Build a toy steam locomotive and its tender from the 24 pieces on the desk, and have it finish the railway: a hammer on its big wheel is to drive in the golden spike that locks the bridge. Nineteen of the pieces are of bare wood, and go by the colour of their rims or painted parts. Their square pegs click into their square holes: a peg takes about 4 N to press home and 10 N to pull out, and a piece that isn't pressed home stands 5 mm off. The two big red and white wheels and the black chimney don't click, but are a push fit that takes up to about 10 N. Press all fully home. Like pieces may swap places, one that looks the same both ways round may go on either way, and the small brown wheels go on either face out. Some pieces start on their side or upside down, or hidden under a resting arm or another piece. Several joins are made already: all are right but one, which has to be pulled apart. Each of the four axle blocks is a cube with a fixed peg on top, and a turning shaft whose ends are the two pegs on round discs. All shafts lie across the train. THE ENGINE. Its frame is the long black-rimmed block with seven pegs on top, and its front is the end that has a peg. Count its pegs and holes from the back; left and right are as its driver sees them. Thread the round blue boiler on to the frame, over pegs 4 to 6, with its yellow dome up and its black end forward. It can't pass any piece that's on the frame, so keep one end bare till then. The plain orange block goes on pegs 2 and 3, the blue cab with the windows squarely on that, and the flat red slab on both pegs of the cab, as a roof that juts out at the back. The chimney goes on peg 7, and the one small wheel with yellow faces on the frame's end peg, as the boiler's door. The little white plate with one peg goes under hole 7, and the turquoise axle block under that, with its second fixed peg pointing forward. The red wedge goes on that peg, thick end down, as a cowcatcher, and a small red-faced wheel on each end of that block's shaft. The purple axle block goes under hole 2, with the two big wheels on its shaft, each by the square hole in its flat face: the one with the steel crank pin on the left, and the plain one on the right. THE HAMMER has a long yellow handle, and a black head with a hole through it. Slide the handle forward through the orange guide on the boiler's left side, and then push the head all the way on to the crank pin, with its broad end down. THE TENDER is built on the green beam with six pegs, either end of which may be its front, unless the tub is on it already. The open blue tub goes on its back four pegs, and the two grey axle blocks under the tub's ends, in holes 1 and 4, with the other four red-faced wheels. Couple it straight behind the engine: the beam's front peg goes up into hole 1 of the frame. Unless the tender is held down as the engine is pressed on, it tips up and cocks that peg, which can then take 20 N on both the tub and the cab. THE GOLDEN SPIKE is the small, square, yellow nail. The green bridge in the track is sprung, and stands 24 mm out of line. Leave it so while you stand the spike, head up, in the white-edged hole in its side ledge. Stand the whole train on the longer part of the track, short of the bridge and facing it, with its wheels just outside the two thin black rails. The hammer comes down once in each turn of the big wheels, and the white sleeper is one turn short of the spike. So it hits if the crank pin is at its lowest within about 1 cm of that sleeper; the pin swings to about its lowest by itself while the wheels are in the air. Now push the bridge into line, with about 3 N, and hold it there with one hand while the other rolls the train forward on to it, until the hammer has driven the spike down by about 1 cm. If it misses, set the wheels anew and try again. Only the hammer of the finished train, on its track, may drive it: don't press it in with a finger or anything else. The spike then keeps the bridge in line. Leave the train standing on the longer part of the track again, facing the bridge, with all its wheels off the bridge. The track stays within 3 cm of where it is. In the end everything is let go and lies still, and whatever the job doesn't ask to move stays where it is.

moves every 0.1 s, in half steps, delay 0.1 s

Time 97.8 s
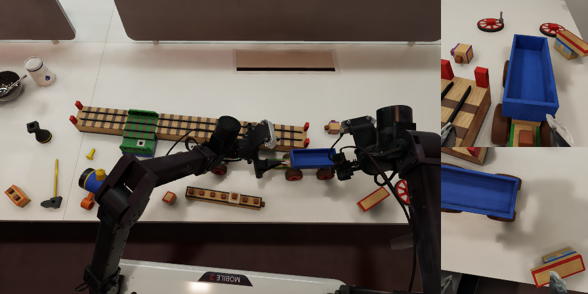C564 R582675321499596529598495520066 L544697340595531510512496401071

R510494499506516504500 L520500474506510494500
R508494501506514504500 L516498477504510496500
R506494502506512502500 L515496481504508496500
R506494502506510502500 L513498483504508496500
R504494504506508502500 L511496487504506496500
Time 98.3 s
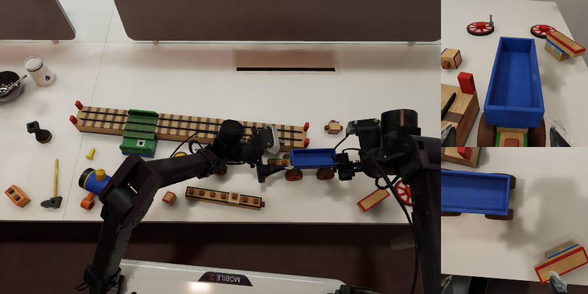C564 R583674320499595531600498509066 L547698337596529506507497400071

R508494501506512502500 L507494489504504496500
R510492499506518504500 L506492494504504496500
R508494499506514504500 L504494494
R504496504504508502500 L504496494
R502496506 L504496496
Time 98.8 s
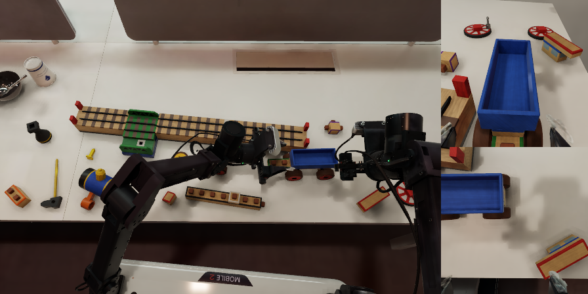C564 R584674319500595533600500501066 L548698336596527505506498400071

R503496508 L504496496
R502496506 L502498496
R502496506
R502496506
R502496506
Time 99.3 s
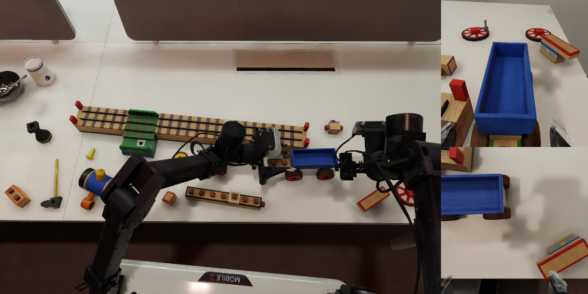C564 R584674319500594533600500501066 L548697336596527504505499400071

R502498504
hold
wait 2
L516504501
L532508502
L540510503
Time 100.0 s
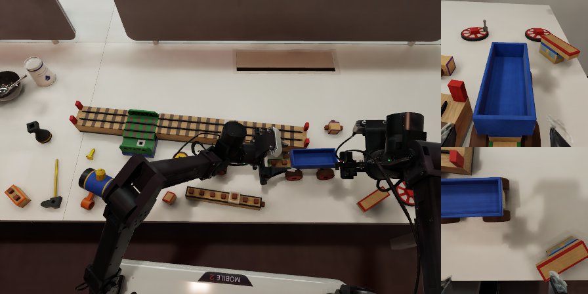C564 R585673320500594534600500500066 L551698335596526503503499400071

L536508505
L523506508
L519506509
L519506509
L519506507
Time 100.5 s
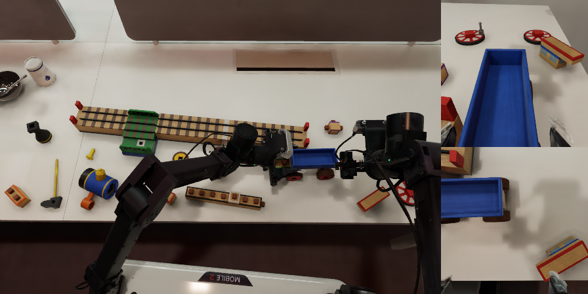C564 R585673320500594534600500500066 L557700335597526503503500400071

L512506505
L510506505
L513504507
L515504507
L516506505
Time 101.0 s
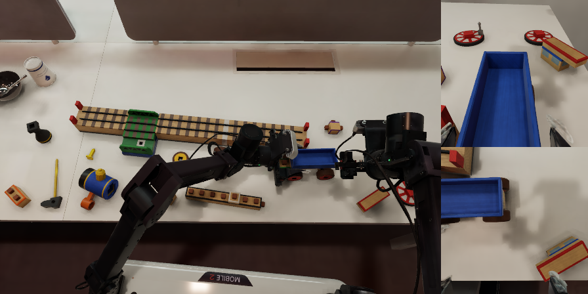C564 R585673320500594534600500500066 L560701335597526503503500400071

L510506505
L504504506
L501500508
L499500508
L498502506
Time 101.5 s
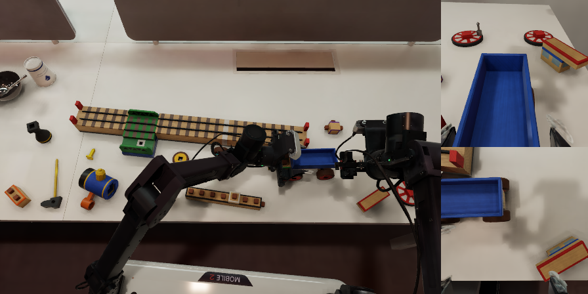C564 R585673320500594534600500500066 L562701335596526503503500400071

L498502506
L500500506
L500500504
hold
L498500502502500500460
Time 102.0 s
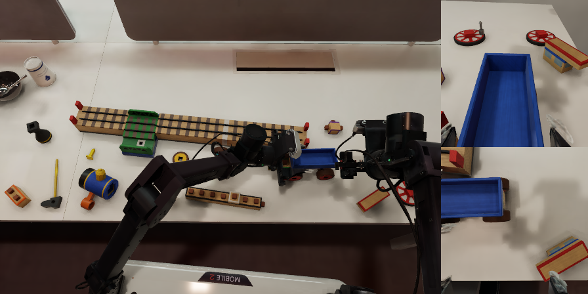C564 R585673320500594534600500500066 L562701336596527504504500400071

L498500500502500500460
L500500500500500500460
L500500500500500500460
L500500500500500500460
L500500500502500500460
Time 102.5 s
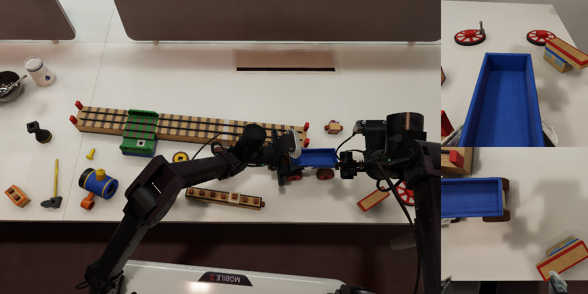C564 R585673320500594534600500500066 L562701336596527504504500400052

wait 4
L500478500
L500456500
L496430502
L496406504
L485376519508506493490
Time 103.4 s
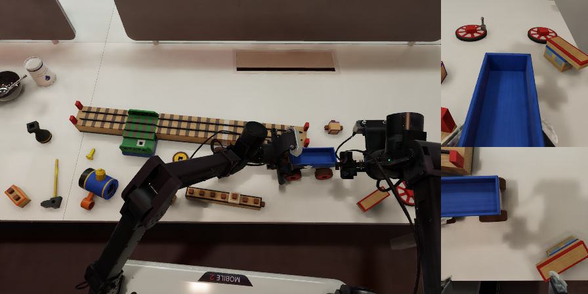C564 R585673320500594534600500500066 L561698336595531504506497400052

L472358532510510493490
L449368544510514495490
L433384549508516495490
L433420543506516498490
L438446533504518496490
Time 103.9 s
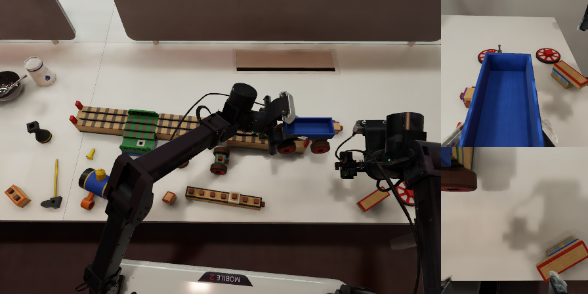C564 R585673320500594534600500500066 L551675349595530503502501400052

L451462522502518496490
L454486523500518494490
L452506528500516494490
L461506521500514494490
L475512514500512494490
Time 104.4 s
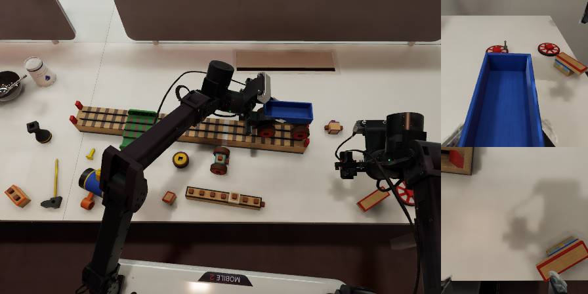C564 R585673320500594534600500500066 L538674359595530496496500400052

L486510503501512492490
L492512499501514492490
L492508501501512492490
L494498496501510492490
L499492490503508492490
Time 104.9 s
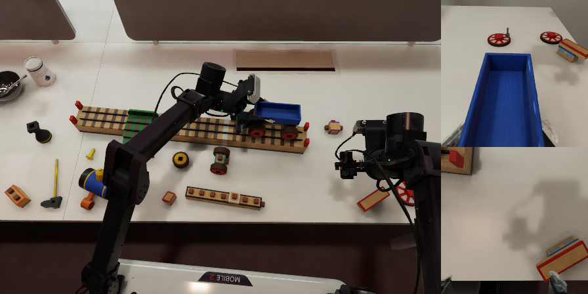C564 R585673320500594534600500500066 L534682363595530494494499400052

L503490488503510490490
L503492488503510492490
L503488488503510490490
L503494488501508492490
L501496490501508492490
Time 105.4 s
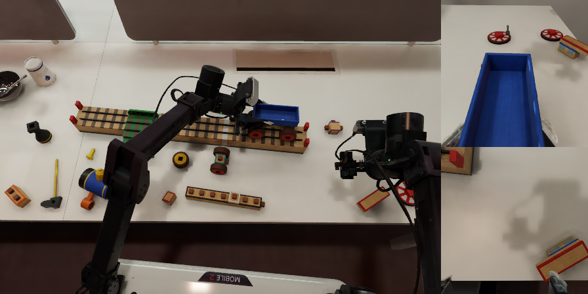C564 R585673320500594534600500500066 L534685363595530494494500400052

L501492490501508492490
L501486490501508492490
L503482490501508492490
L503480490501508492490
L503480488501508492490
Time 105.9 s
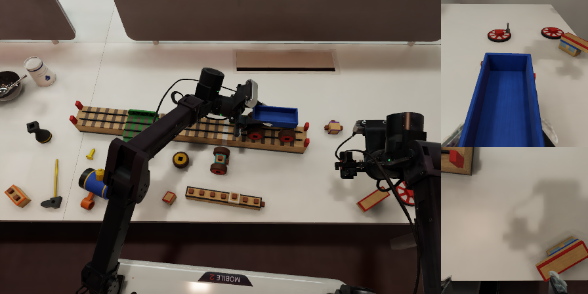C564 R585673320500594534600500500066 L534687363595529494494500400052

L503480488502508494490
L503480488500508494490
L501484490500506494490
L502486494502504496490
L502490498
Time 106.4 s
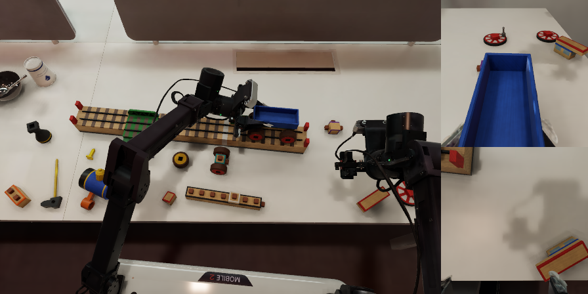C564 R585673320500594534600500500066 L534686362596527491491500400052

L500494498
L500494498
L500494498
L500494500
L500496500
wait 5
L502502500
L502504500498502500490
L502506500
